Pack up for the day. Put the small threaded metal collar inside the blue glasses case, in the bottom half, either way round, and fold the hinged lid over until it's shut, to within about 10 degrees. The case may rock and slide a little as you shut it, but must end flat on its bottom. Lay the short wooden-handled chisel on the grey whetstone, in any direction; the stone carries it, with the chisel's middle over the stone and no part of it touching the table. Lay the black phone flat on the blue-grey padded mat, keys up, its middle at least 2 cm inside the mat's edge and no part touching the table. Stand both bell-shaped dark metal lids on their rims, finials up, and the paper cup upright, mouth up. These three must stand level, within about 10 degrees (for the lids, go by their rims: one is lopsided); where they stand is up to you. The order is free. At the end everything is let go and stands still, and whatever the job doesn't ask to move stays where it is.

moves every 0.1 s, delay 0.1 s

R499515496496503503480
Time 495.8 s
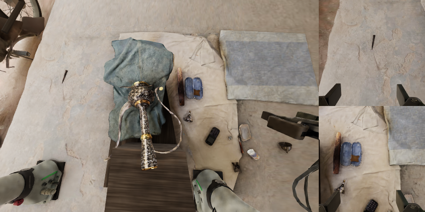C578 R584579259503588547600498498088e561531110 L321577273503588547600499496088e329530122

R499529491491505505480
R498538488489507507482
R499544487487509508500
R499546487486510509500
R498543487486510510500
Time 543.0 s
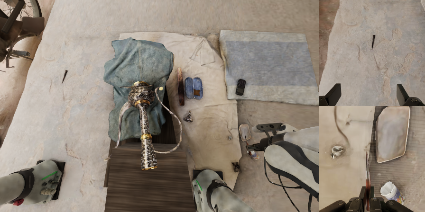C578 R621658220502597475600500508009e576503175 L321577273503588547600499496088e329530122

R498497500
R498497501
R499497501
R499498501
hold
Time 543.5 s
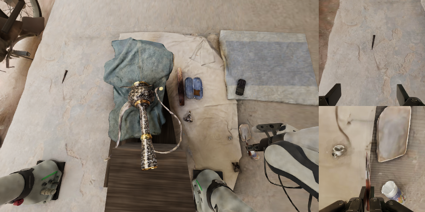C578 R621657220502597475600500508009e575503175 L321577273503588547600499496088e329530122

hold
hold
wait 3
R507502514
R513504527
R518505535
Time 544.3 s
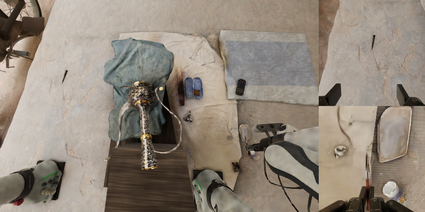C578 R620657221502597476600500507009e575503175 L321577273503588547600499496088e329530122

R525510542
R528515542
R528519539497500499491
R525519530496500499491
R520524521497500499491
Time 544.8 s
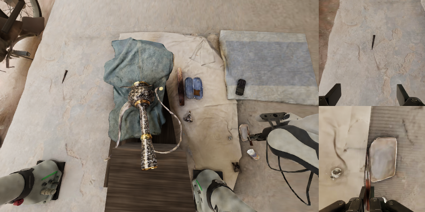C578 R625656234501598478600500507009e578504183 L321577273503588547600499496088e329530122

R516527514
R514528511
R513527509
R512524508
R512522508
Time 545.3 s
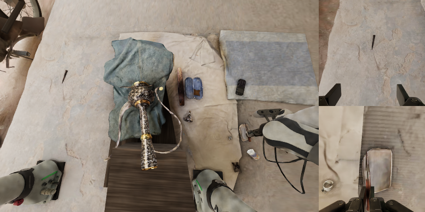C578 R627662238501597477600500506009e581506193 L321577273503588547600499496088e329530122

R511521508
R511521508
R511521508
R511518507
R511516506
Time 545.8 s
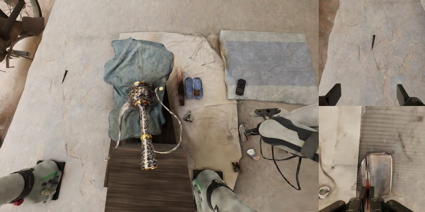C578 R628666239501597477600500506009e583508197 L321577273503588547600499496088e329530122

R510513506
R510512505
R509511505
R509511504
R508511503
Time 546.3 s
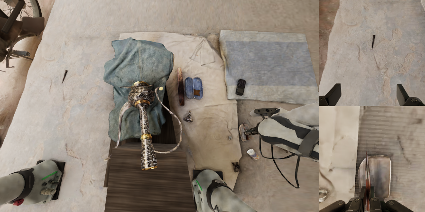C578 R628667240502597477600500507009e584509199 L321577273503588547600499496088e329530122

R506510501
R504507500
R502503499
hold
hold
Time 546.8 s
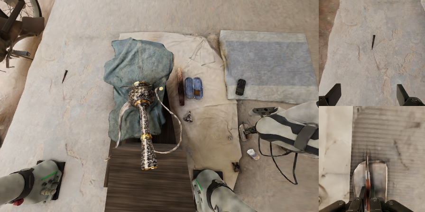C578 R630669241502597476600499507009e585510202 L321577273503588547600499496088e329530122

hold
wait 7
R499499499500500500514
R499498499500500500512
R499498499500499500512
R498498499
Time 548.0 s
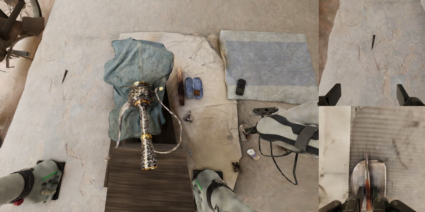C578 R631669241502597476600499507020e585510202 L321577273503588547600499496088e329530122

R498498500
R498498500
R498498500
R498498500
R498498500
R498498500
R498498500
R499498500
hold
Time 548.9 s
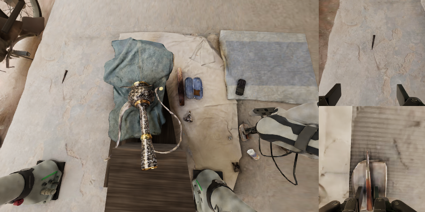C578 R630669240502597476600500507021e585510202 L321577273503588547600499496088e329530122

hold
hold
hold
hold
hold
R501476501499500500523
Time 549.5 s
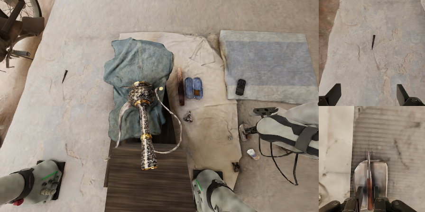C578 R630669241502597477600500507021e585510201 L321577273503588547600499496088e329530122

R501452502499500500523
R487454497500503500521
R474463493502507499509
R471480490502507499500
R463494484502509500500
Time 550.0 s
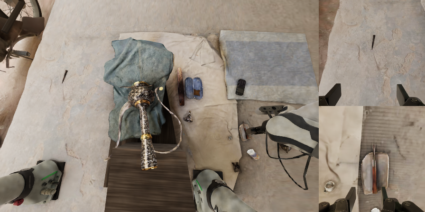C578 R627658240501597477600500506044e580506191 L321577273503588547600499496088e329530122

R463500483501509500500
R466501486501509499500
R476499493501507499500
R480498496502506499500
R484498498502506499500
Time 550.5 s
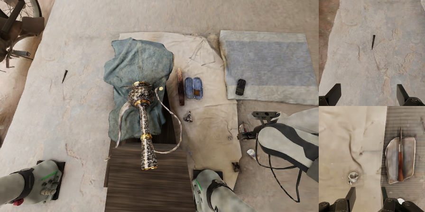C578 R614657234499597476600501499044e576503182 L321577273503588547600499496088e329530122

R485498498502506499500
R485499499502506499500
R487499501503506499500
R488499502503505499500
R489498502503505499500
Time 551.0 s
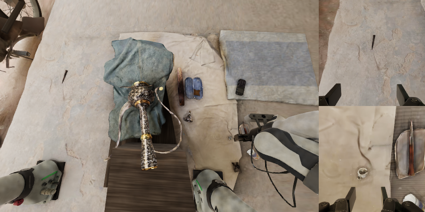C578 R609657232498597477600501495044e574503178 L321577273503588547600499496088e329530122

R489498502502505499500
R489498503502505499500
R492498504502505499500
R495498505502504499500
R497498506502504499500
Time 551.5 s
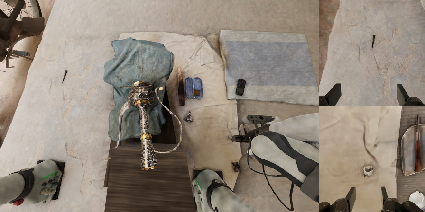C578 R606657230498597477600501494044e573503176 L321577273503588547600499496088e329530122

R498499506502504499500
R498499506502504499500
R498499506502504499500
R498499505502503500500
R499499504
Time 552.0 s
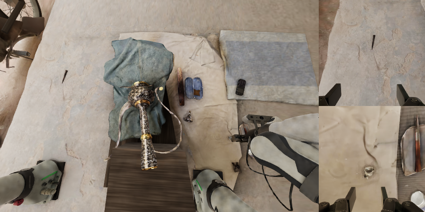C578 R606657231499598478600500492044e573502175 L321577273503588547600499496088e329530122

R499499502
hold
hold
hold
hold
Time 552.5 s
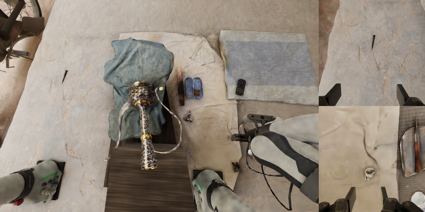C578 R606657232498598480599500490044e573502175 L321577273503588547600499496088e329530122

hold
hold
R501512501500496500500
R501521503500493500500
R501528503499491500500
R502526501498492500500
